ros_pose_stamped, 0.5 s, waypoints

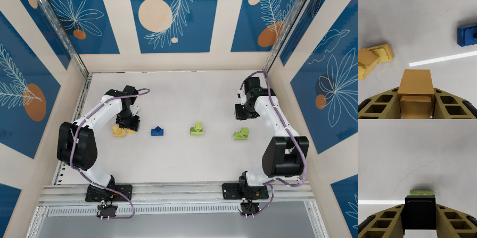R 314 -317 148, 25 -7 -96, 3 -100 8, 31. L 275 218 106, 0 0 -100, -22 -98 0, 31. Camera -176 -5 939, 52 -1 -86, -2 -100 0
right_pose: {position: {x: 0.3142, y: -0.3166, z: 0.1477}, orientation: {x: 0.991, y: 0.022, z: 0.128, w: 0.036}}
right_gripper: {position: 0.0312}
left_pose: {position: {x: 0.2754, y: 0.2176, z: 0.1058}, orientation: {x: -0.994, y: 0.110, z: 0.003, w: 0.002}}
left_gripper: {position: 0.0315}

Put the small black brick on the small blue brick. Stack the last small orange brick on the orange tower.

right_pose: {position: {x: 0.3074, y: -0.1265, z: 0.1477}, orientation: {x: 0.922, y: 0.368, z: 0.097, w: -0.076}}
right_gripper: {position: 0.0267}
left_pose: {position: {x: 0.2988, y: 0.3032, z: 0.1338}, orientation: {x: -1.000, y: 0.004, z: 0.000, w: 0.000}}
left_gripper: {position: 0.0264}
